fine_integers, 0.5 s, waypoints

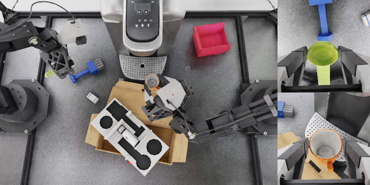R 46 -28 187, 78 47 -40, 55 -83 11, 45. L 131 257 144, 8 -11 -99, -90 -44 -2, 41. Camera -165 1 815, 27 2 -96, 1 -100 -2
4631,-2782,18714,-23215,-7930,-15635,4490,13147,25654,14418,26169,-16299,1917,4064

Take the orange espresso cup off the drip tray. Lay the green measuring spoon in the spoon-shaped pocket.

310,-4686,23317,-19279,-11620,-16051,3322,5524,22294,17032,22318,-20725,2326,3042
